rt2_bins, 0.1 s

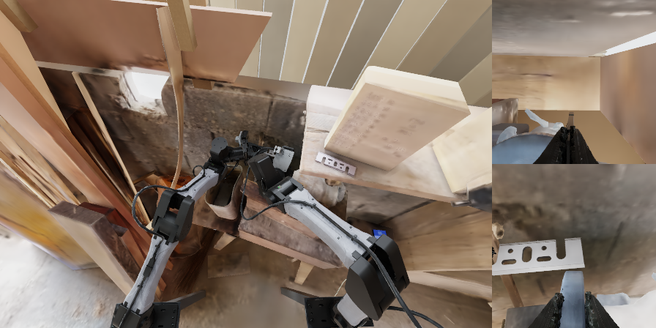R 464 -149 168, 77 -37 -53, -42 -91 3, 15. L 549 -96 134, 14 -99 4, 2 5 100, 4. Camera 110 -3 785, 50 -2 -87, -2 -100 1

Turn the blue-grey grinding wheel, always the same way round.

0 117 131 128 130 130 127 219 128 128 128 128 128 128 255
